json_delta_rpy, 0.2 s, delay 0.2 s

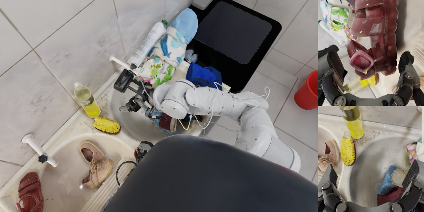R 453 -238 199, 80 13 -59, 17 -99 1, 120. L 296 -126 50, 28 -78 -56, -12 55 -83, 95. Camera 152 -14 892, 24 -34 -91, -81 -58 0

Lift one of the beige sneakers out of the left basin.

{"left": {"position": {"x": -6.5, "y": 28.9, "z": 22.5}, "rotation": {"roll": 0.1, "pitch": 0.2, "yaw": 0.0}, "grip": 0.82}}
